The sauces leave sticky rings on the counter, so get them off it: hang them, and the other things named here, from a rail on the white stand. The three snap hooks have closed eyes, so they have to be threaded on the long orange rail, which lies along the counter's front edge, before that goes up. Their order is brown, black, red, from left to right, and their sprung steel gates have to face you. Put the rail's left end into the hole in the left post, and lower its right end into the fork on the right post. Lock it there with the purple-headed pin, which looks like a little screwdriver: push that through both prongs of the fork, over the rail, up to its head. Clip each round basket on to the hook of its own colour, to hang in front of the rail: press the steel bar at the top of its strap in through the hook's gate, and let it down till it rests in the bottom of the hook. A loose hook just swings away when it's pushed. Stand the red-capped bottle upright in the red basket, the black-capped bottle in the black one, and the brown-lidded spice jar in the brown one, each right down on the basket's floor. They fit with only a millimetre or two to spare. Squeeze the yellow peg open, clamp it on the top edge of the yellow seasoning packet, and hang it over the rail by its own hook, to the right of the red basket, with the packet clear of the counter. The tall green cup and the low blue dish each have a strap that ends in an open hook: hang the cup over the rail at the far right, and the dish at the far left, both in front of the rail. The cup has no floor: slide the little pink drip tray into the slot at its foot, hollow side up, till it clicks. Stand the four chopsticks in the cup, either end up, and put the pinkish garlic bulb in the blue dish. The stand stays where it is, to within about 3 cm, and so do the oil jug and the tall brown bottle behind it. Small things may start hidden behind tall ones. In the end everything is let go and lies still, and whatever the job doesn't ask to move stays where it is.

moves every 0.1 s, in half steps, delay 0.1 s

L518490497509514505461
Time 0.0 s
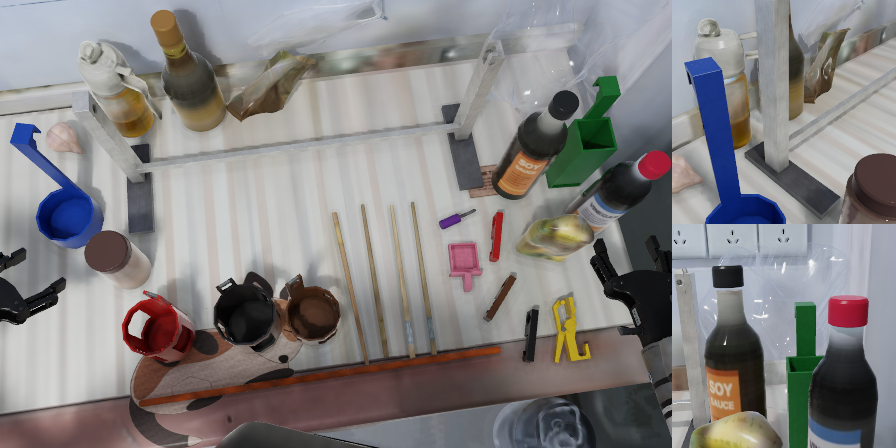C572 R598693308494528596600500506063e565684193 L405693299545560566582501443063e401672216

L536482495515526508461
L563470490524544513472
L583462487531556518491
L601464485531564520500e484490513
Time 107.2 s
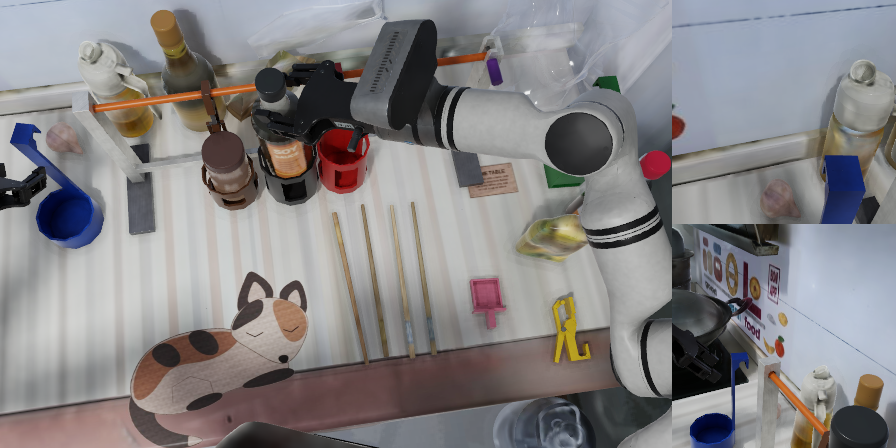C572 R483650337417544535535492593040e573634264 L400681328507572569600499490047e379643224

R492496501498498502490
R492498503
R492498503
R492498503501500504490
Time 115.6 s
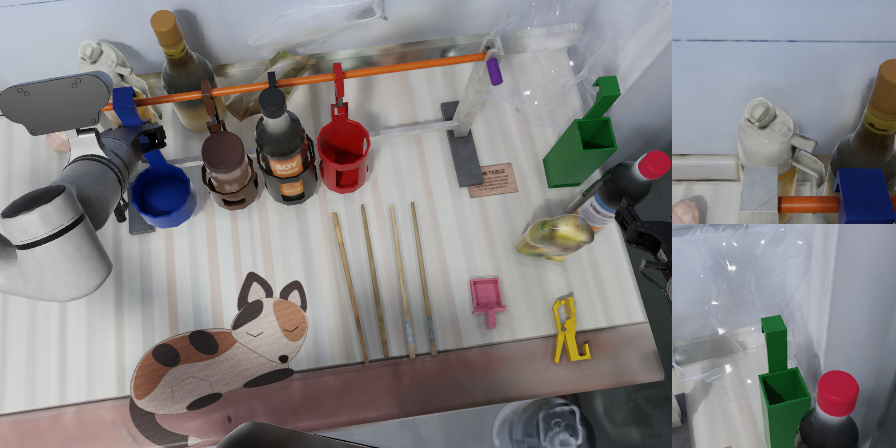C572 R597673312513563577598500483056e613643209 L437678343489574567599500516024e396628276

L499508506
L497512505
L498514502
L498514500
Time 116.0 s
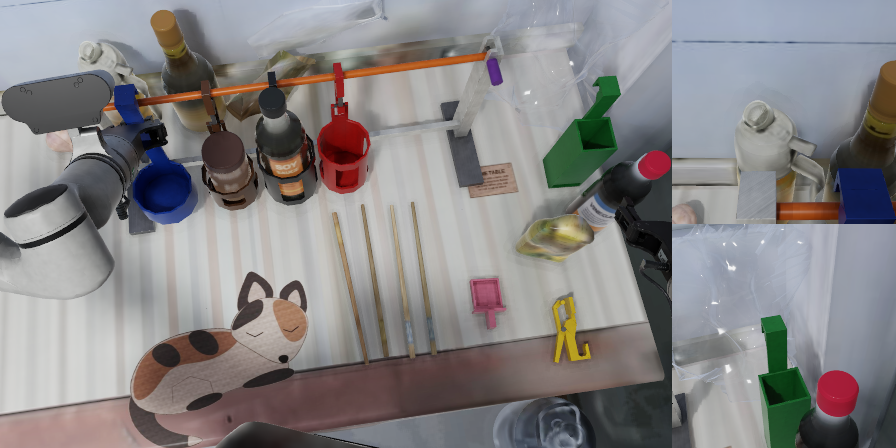C572 R597673312513563577598500483056e613643209 L437679344489573567599500516024e396630276

L500512500
L500512500
L498510498502500500490
L498512498
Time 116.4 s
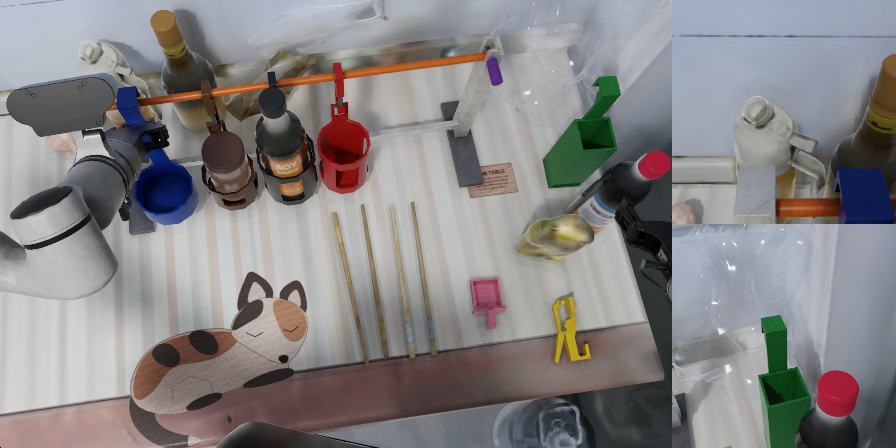C572 R597673312513563577598500483056e613643209 L437681344489573568599501515024e396631276

L500512498
L500514498
L500500500
L500500500500500500490
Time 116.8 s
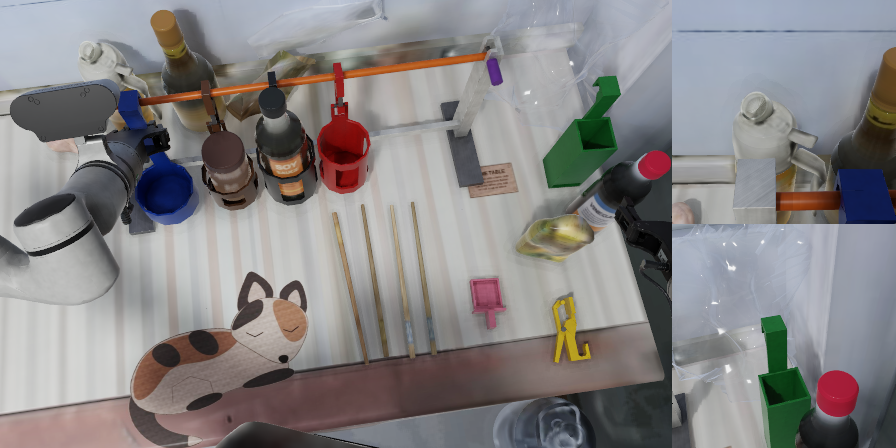C572 R597673312513563577598500483056e613643209 L437682344490573568599500515024e395632275

hold
hold
hold
L500506500
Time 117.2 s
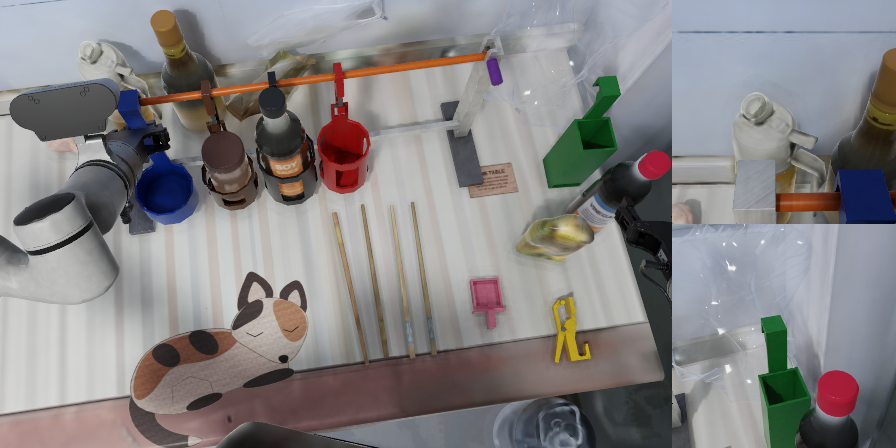C572 R597673312513563577598500483056e613643209 L437682344489572568599501515024e395632275

L500510500
L500508500
hold
hold
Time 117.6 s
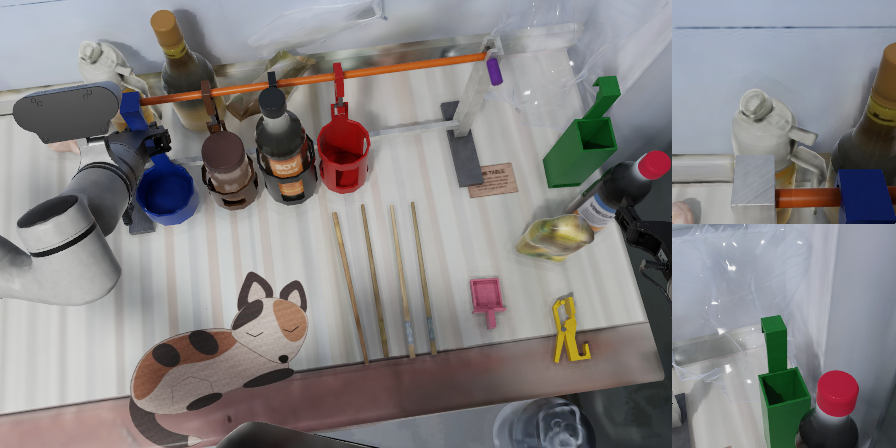C572 R597673312513563577598500483056e613643210 L437683344489572568599501515024e395632275

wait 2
R506498525 L500500500500500500522
R511496549 L500500500500500500522
R507502560 L500500500500500500519
R502512556500498500500 L500502498500500500505
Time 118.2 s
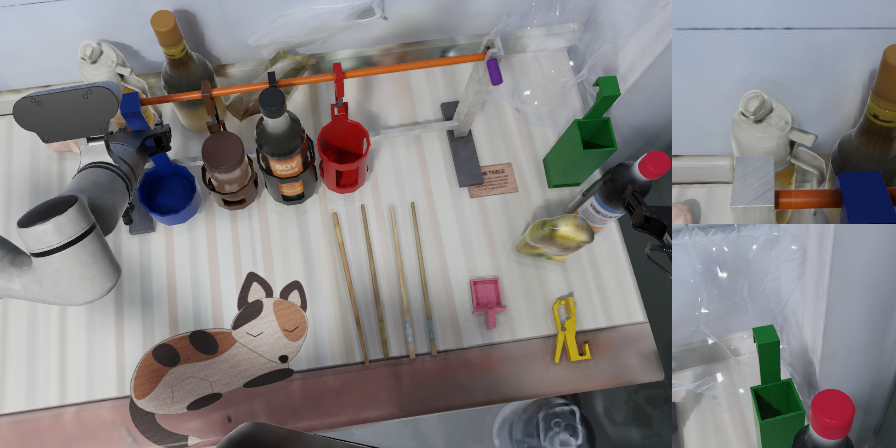C572 R600673319514563576598500482056e612643214 L437683344489572568599501515044e395632275

R499522547 L501484482
R498524543 L505466465
R496518525500498502460 L481468452488494502518
R493506509500500502460 L459480445478490501518
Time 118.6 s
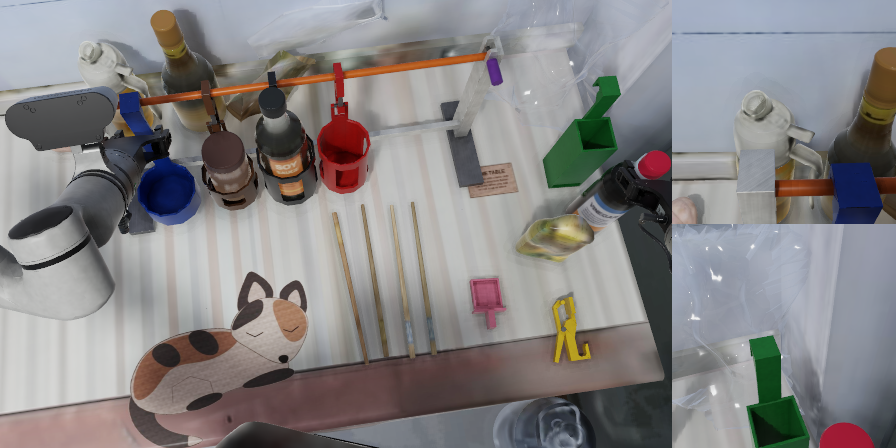C572 R601677327514563576598500482045e611644220 L436679338489574566599501515050e394630274

R494500503500500500460 L430526468472484502512
R494500501500498500464 L414570493468482503500
R496500501500498500464 L405592490478482499500
R496500501500500502464 L409590485491484495500
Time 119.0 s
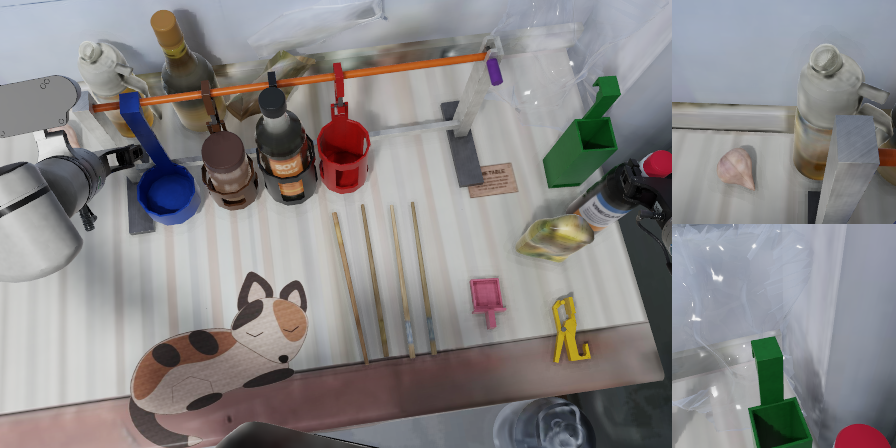C572 R601677327514563576598499482038e610644220 L421688335482584551597505525062e390629269

R496476501 L405588502499484496500
R494452501 L405580526506482499500
R463426508504494499490 L424574548508482499500
R434406516508492499490 L443572563508484499500
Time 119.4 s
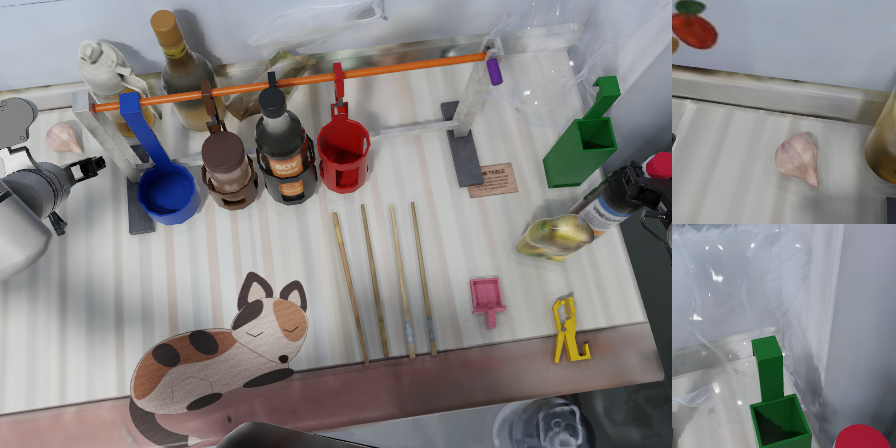C572 R599672326514565575598500482038e610640224 L402704340477583550593503537062e385637260

R395426518510486499490 L464554554506488497500
R379446518510486499490 L477540536503490493500
R371462515508484499490 L491518518501494496500
R371460515510482499490 L499508504
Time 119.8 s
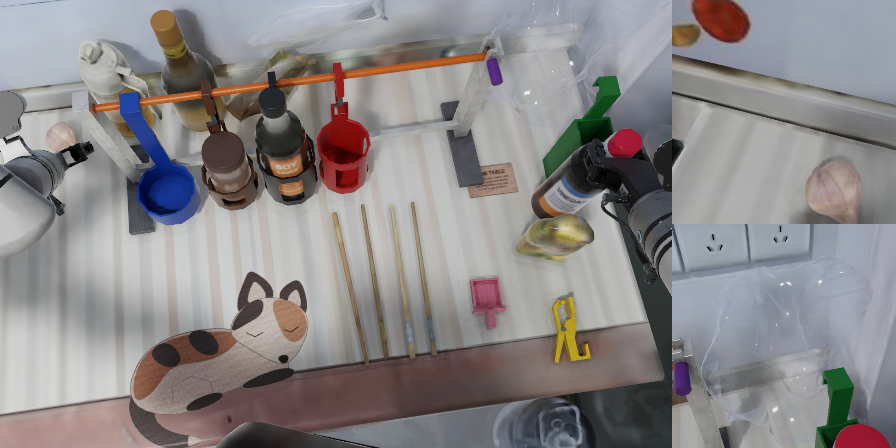C572 R577662328507563577599501490038e607635235 L396713348475582551590500544062e387643261

R373454517510484499490 L504500501
R373452515510484500490
R369446516512482500490
R371448515510484500490
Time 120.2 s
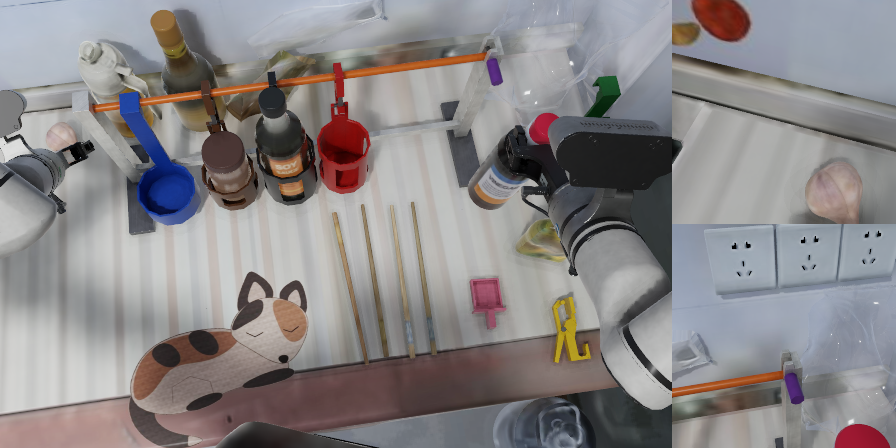C572 R553655330500559581600501500038e596630250 L396713348475582551590500544062e387643261

R372448511508484499490
R372446509510484499490
R371446505510486500490
R371446501508488501490
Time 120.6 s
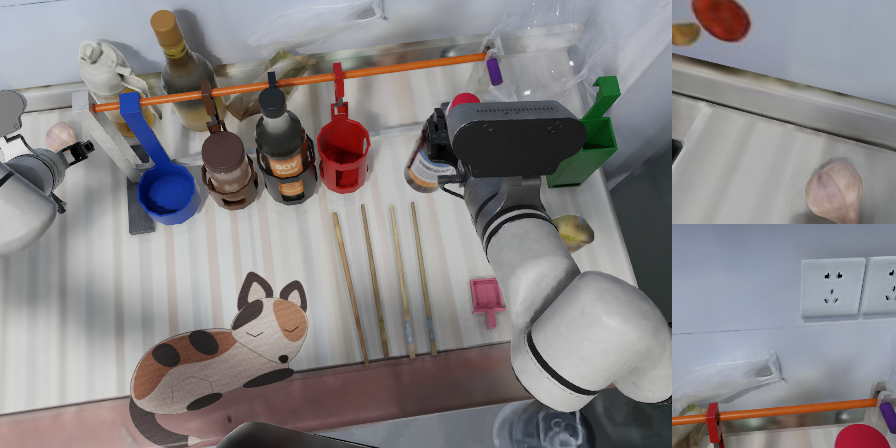C572 R529647331493556582600500509038e581624261 L396713348475582551590500544062e387643261

R378454512508488501490
R384464524508488501490
R418482535506494501490
R445492537504496501490
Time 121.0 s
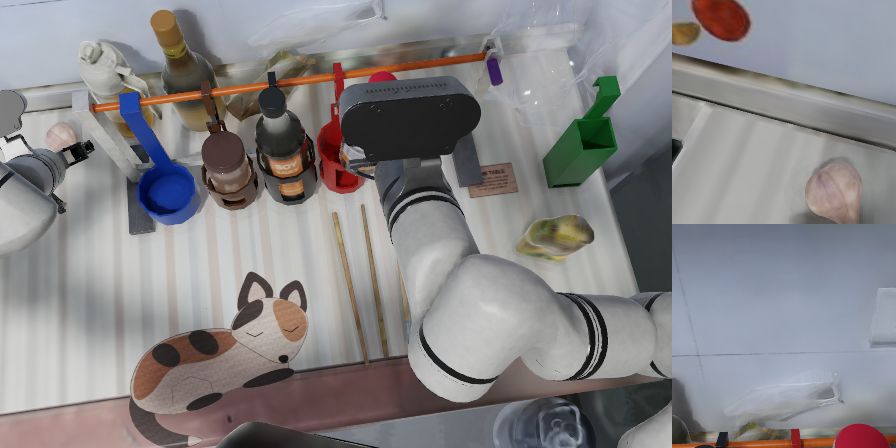C572 R508642335488554583599500515038e567619267 L396713348475582551590500544062e387643261

R475496524
R487492508
R490488503
R492488503
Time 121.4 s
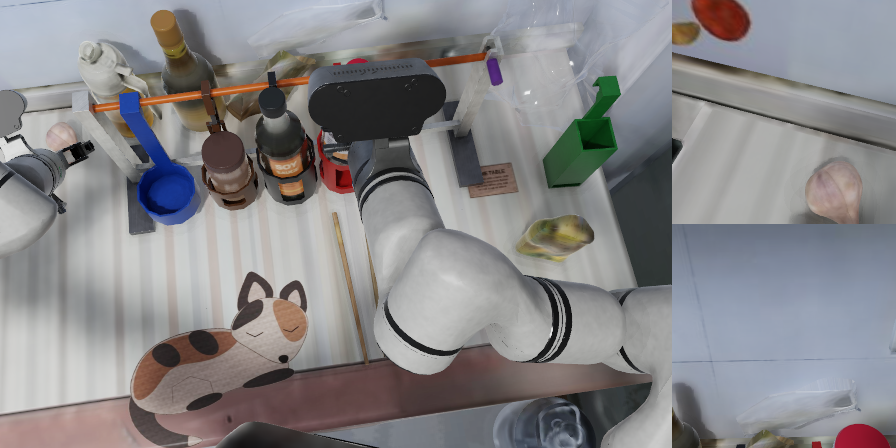C572 R507643338488555583599500514038e563619268 L396713348475582551590500544062e387643261

R492488503
R492488503
R492488503
R492488503
R494492503
R498496500
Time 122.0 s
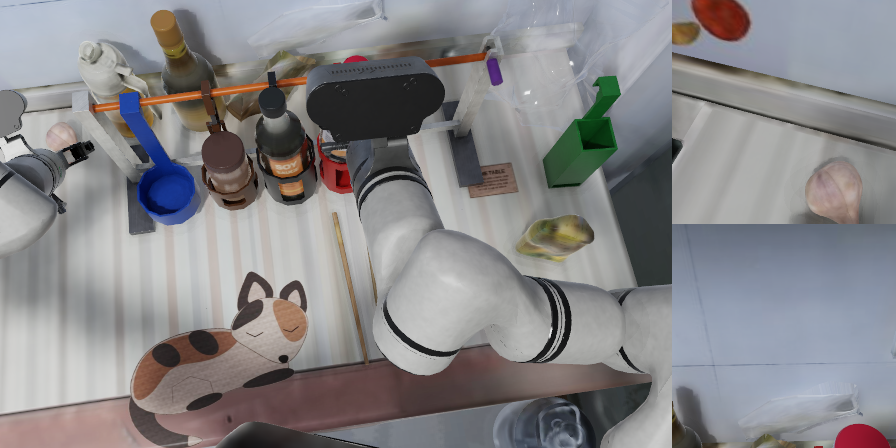C572 R506642338487553584599500515038e563619268 L396713348475582551590500544062e387643261

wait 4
R503502504
R503508508
R503512508
R503514506
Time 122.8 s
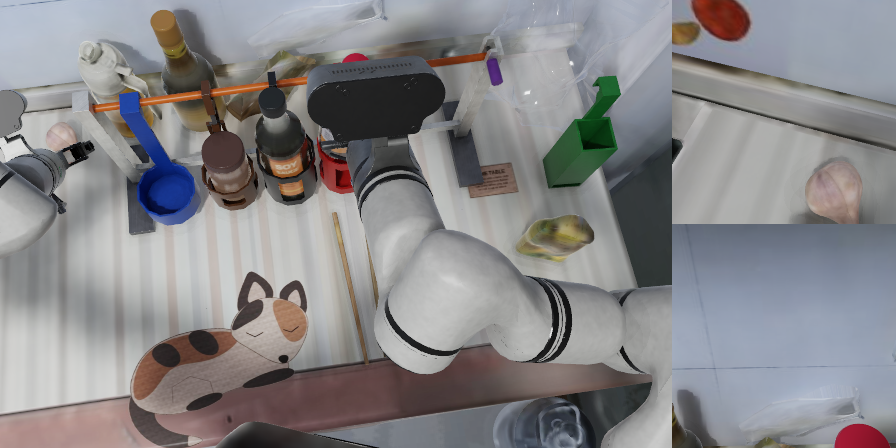C572 R506642339487553584599500515038e564620268 L396713348475582551590500544062e387643261

R503516506
R503514504
R500514502
R500514502
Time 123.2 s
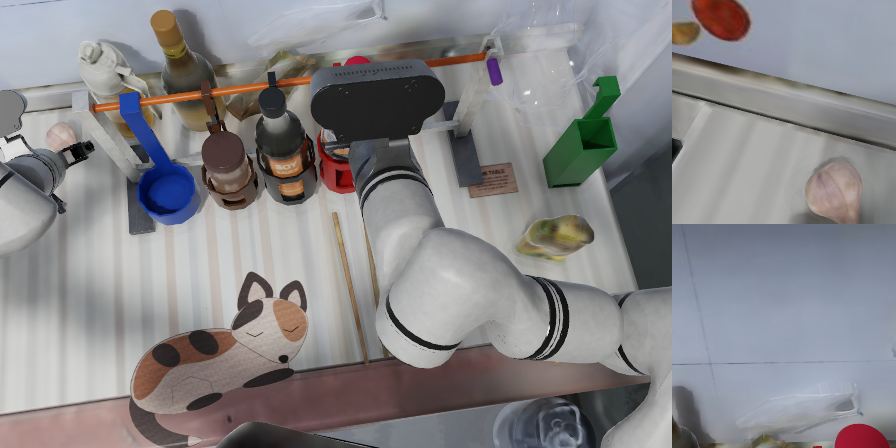C572 R506645340487553584599500515038e565622268 L396713348475582551590500544062e387643261

R500514502
R500516502
R498516502
R498514502498500498490
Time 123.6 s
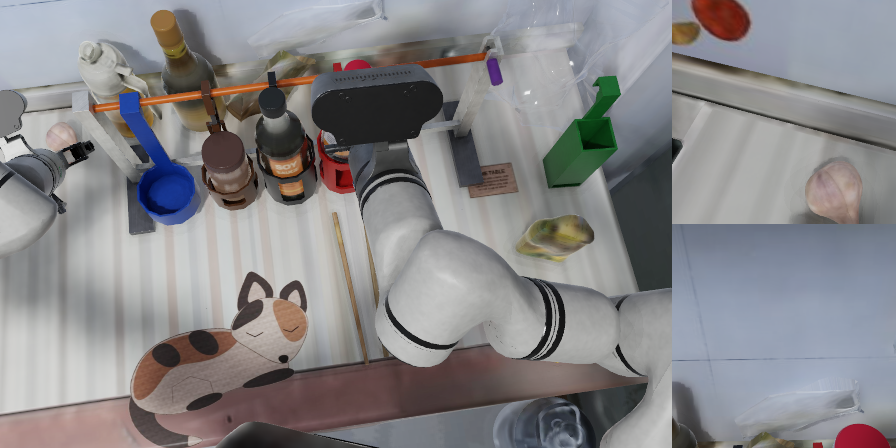C572 R506648340487553584599500515038e565623268 L396713348475582551590500544062e387643261

R499514504
R499514504496500499490
R497514505
R499514504
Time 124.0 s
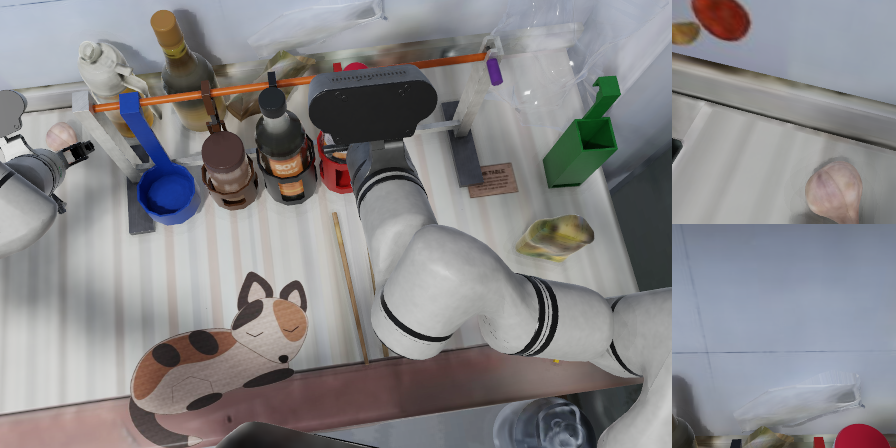C572 R507650341488555583599499514038e564624268 L396713348475582551590500544062e387643261

R497514505496498501490
R501514506
R501514504
R499516504496500501490
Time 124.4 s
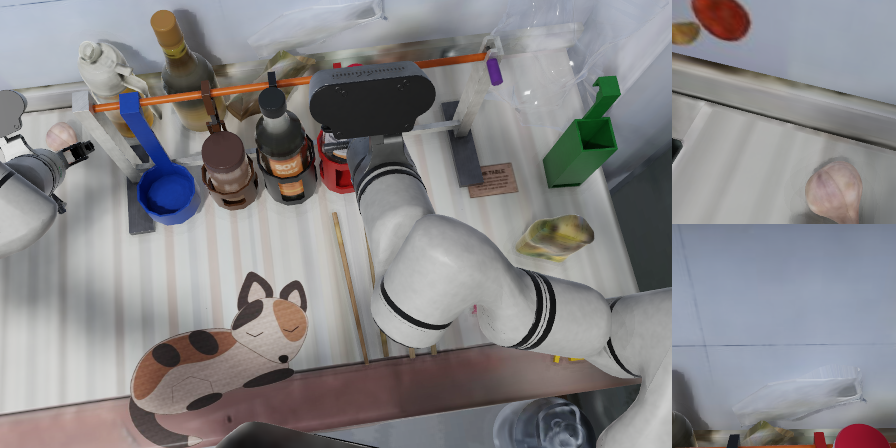C572 R506652342487556582599500515038e564625268 L396713348475582551590500544062e387643261

R501516504
R501516504496500499490
R496518503
R498516502496500499490
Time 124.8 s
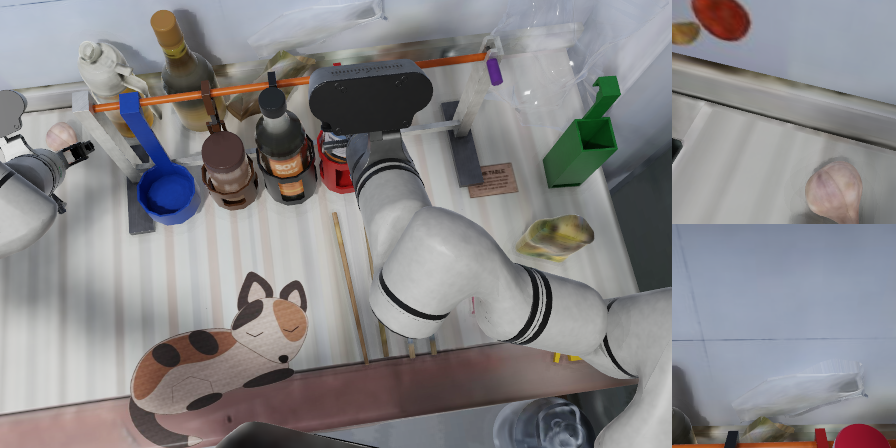C572 R506655343488558581599499515038e564626268 L396713348475582551590500544062e387643261

R498516502
R498514502
R496514503496500501490
R501516504
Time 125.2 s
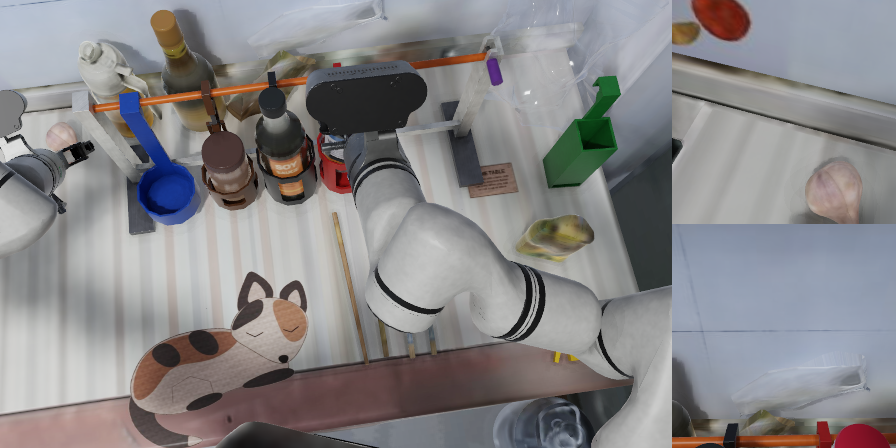C572 R506657344488559580599499515038e563627268 L396713348475582551590500544062e387643261

R500516502
R496516501
R500516500
R498516500498500500490
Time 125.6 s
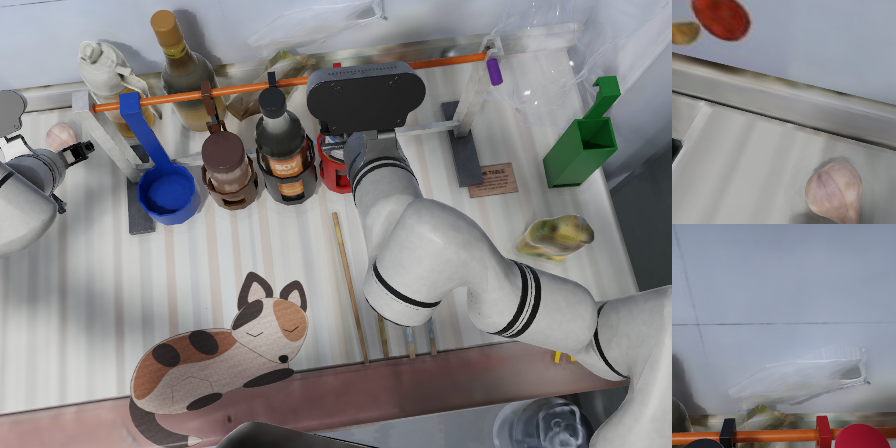C572 R506660344488560579599500515038e563628268 L396713348475582551590500544062e387643261

R500516502
R500516502
R500516502498500498490
R500516500
